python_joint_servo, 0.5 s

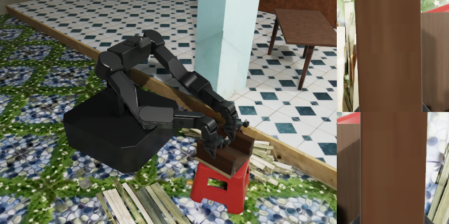R joints -61 12 59 -49 -54 -38 66, 766 -163 340, 37 -6 -93, -14 -99 1, 38. L joints 64 9 -37 25 30 15 -63, 791 25 339, 37 -5 -93, -14 -99 0, 37. Torso joints 328. Base. Camera 1197 -1284 1412, -45 69 -56, 84 54 0
right.servo_j([-1.064, 0.205, 1.023, -0.851, -0.941, -0.658, 1.155])
right.gripper.move(0.038)
left.servo_j([1.111, 0.157, -0.641, 0.432, 0.526, 0.264, -1.102])
left.gripper.move(0.037)
torso.move(0.328)
base.move(0.000, 0.000, 0.000)

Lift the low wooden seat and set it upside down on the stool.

right.servo_j([-1.041, 0.199, 1.016, -0.828, -0.945, -0.642, 1.120])
right.gripper.move(0.000)
left.servo_j([1.117, 0.175, -0.642, 0.359, 0.533, 0.249, -1.054])
left.gripper.move(0.000)
